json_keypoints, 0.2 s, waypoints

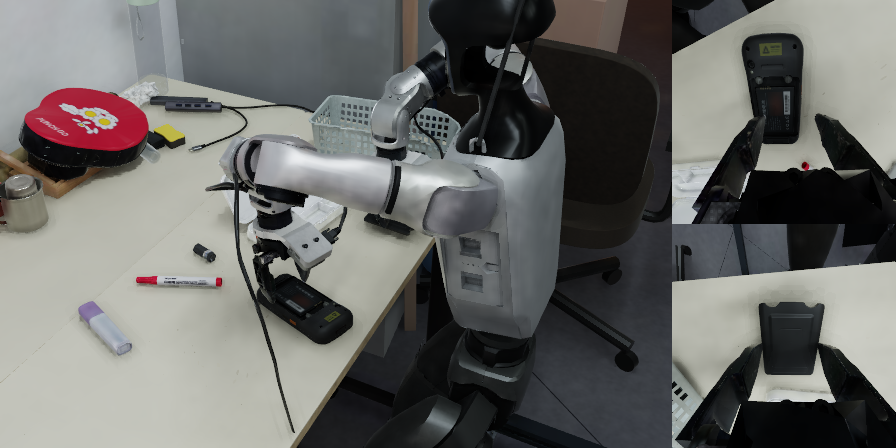R 197 -154 27, -9 0 -100, 7 100 -1, 60. L 242 123 56, -16 5 -99, 33 94 -1, 57. Camera -245 934 828, 37 -73 -58, -89 -45 0
{"right": {"points": [207.9, -154.1, 146.9, 194.4, -194.3, 27.8, 200.2, -114.6, 27.0]}, "left": {"points": [261.3, 117.8, 174.0, 255.2, 159.4, 55.2, 229.7, 87.1, 56.0]}}

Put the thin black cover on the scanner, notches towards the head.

{"right": {"points": [213.2, -137.8, 165.9, 195.1, -172.8, 47.4, 200.8, -104.0, 46.4]}, "left": {"points": [253.2, 134.4, 186.2, 254.8, 174.2, 66.8, 220.8, 105.9, 67.9]}}
